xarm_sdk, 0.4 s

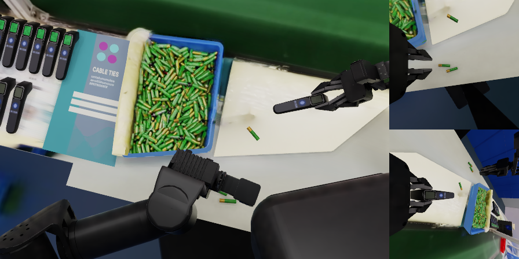R 376 -261 54, 0 72 -69, 100 0 0, 33. L 212 78 68, -6 -11 -99, -85 53 -1, 22. Camera 152 117 941, 22 -4 -97, -18 -98 0
right.set_servo_cartesian([375.7, -261.1, 54.5, -179.9, -46.2, 90.0])
right.set_gripper_position(259)
left.set_servo_cartesian([212.4, 78.4, 67.7, -179.5, -7.3, -122.2])
left.set_gripper_position(179)

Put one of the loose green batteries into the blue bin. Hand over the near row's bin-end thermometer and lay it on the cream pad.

right.set_servo_cartesian([376.4, -261.0, 47.2, -180.1, -46.2, 90.2])
right.set_gripper_position(0)
left.set_servo_cartesian([208.8, 77.3, 62.6, -179.8, -6.2, -123.9])
left.set_gripper_position(174)
